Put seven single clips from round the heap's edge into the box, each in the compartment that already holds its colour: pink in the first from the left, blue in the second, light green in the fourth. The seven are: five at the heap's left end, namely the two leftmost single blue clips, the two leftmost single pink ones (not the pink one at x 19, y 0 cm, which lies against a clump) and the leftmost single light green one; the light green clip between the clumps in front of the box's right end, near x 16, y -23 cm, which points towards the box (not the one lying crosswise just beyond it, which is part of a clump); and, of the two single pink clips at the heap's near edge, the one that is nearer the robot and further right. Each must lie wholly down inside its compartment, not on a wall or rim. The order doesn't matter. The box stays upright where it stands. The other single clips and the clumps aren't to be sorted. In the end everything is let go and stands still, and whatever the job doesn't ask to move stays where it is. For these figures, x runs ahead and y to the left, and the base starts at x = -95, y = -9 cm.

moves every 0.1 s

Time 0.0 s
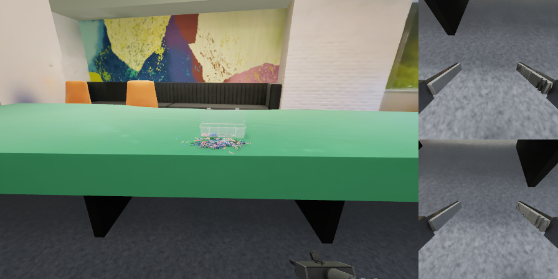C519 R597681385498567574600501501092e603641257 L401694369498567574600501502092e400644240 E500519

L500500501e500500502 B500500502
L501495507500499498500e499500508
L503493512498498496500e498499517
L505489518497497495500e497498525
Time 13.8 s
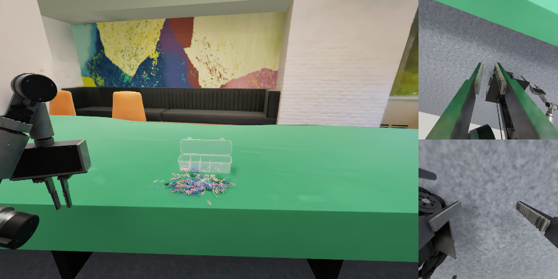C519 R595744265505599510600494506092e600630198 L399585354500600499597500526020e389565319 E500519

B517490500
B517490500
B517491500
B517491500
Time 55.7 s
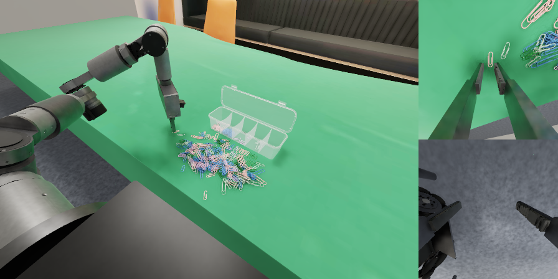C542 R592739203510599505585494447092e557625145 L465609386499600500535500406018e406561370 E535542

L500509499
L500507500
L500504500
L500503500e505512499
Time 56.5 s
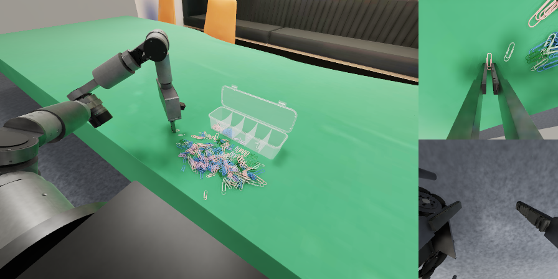C542 R592739203510599505585494447092e557625145 L465612387500600500536500407007e408566370 E535542

hold
hold
L501495501
L502490502
L501488501502494497500
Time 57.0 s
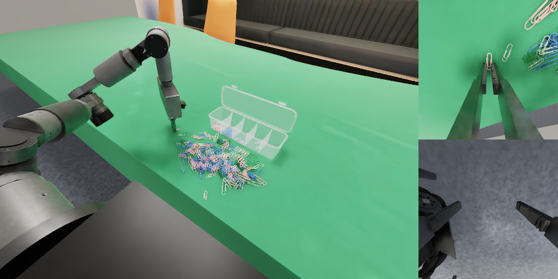C542 R592739203510599505585494447092e557625145 L466610387500600500537500407007e408566370 E535542

L500488499504488494500e493506498
L499488499504486493500e492508497
L499489499504486494500
L499493500503492497500
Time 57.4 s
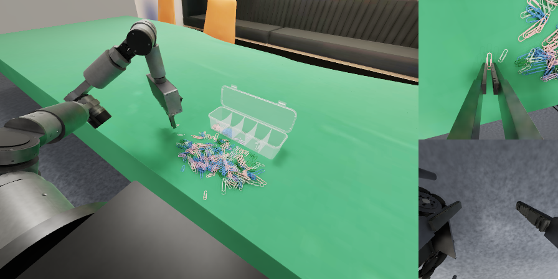C542 R592739203510599505585494447092e557625145 L466605386508599506554501416007e405567369 E535542

L499498500
hold
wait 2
L507498503500499499500e506500501
L523492511501497497500e522501504
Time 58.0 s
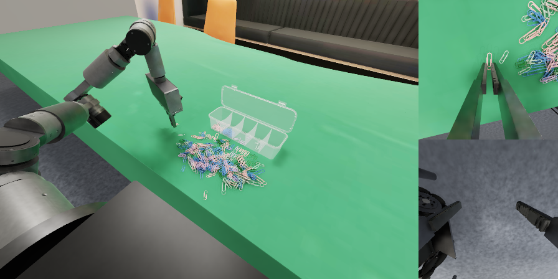C542 R592739203510599505585494447092e557625145 L468604388509599507556501417007e408567369 E535542

L542484518501495495500e543500507
L557477518502493494500e559496506
L564472514502493495500e569490502
L564470507502494497500e571484496
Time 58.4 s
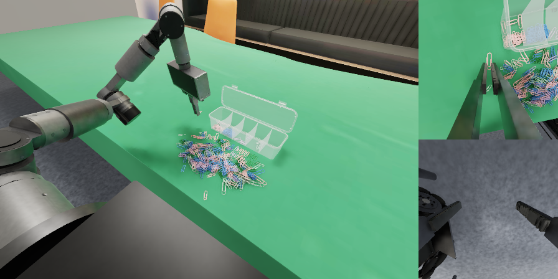C542 R592739203510599505585494447092e557625145 L492595395515598511564498423007e431565371 E535542

L557471499502495499500e565481491
L545477494501496500500e552483489
L528485494e532488492
L511494497e512495496
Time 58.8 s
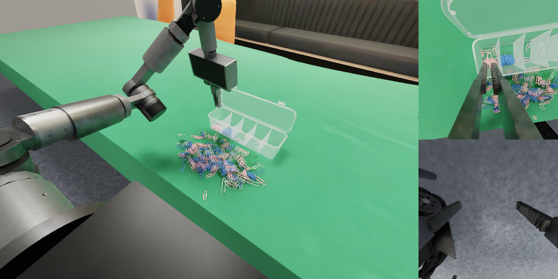C542 R592739203510599505585494447092e557625145 L508587393515598513567499426007e450560368 E535542

L502498500
hold
hold
hold
L500506500
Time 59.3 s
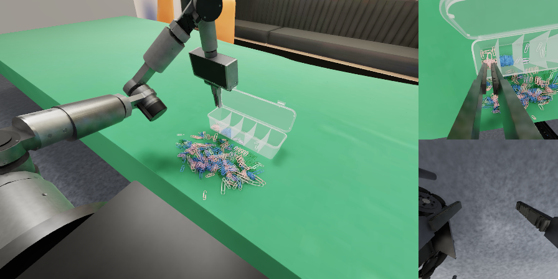C542 R592739203510599505585494447092e557625145 L508587393515598513567499426007e450560368 E535542

L500511500
L499514500
L499515500e505519496
L499515500e507520495
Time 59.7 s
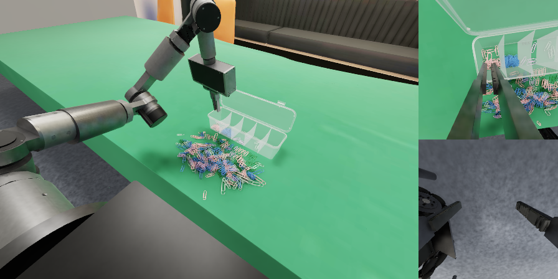C542 R592739203510599505585494447092e557625145 L507593394515598513568499427007e450566367 E535542

L500515499500499500500
L500514499
L500514500
L500514500
